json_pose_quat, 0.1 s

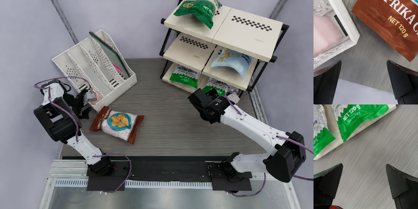R 277 -203 176, 63 -43 -65, -76 -53 -39, 86. L 296 452 88, 17 -44 -88, -94 -35 0, 86. Camera -126 32 914, 49 3 -87, 1 -100 -2
{"right": {"position": [0.277, -0.203, 0.176], "rotation": [0.016, 0.766, -0.486, 0.420], "gripper": 0.086}, "left": {"position": [0.296, 0.452, 0.088], "rotation": [0.137, 0.798, -0.552, 0.199], "gripper": 0.086}}

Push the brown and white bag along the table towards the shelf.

{"right": {"position": [0.274, -0.207, 0.176], "rotation": [0.029, 0.765, -0.483, 0.425]}, "left": {"position": [0.296, 0.446, 0.091], "rotation": [0.151, 0.796, -0.545, 0.215]}}
